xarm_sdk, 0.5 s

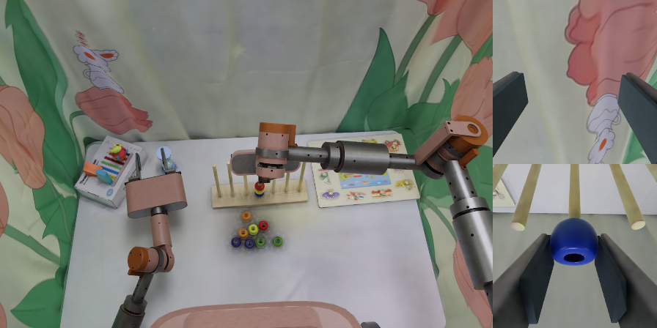R 505 -37 248, 57 2 -82, -2 100 1, 27. L 557 253 175, 98 18 0, -18 98 0, 59. Camera -8 -2 1171, 47 0 -88, -4 -100 -2
right.set_servo_cartesian([504.9, -37.2, 248.3, 179.5, 35.0, -178.8])
right.set_gripper_position(299)
left.set_servo_cartesian([557.1, 252.9, 175.2, 79.0, 89.9, 89.2])
left.set_gripper_position(648)

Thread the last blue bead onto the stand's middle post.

right.set_servo_cartesian([505.8, -37.1, 237.5, 179.6, 34.8, -178.8])
right.set_gripper_position(0)
left.set_servo_cartesian([556.8, 250.6, 173.2, 125.7, 89.8, 136.1])
left.set_gripper_position(651)
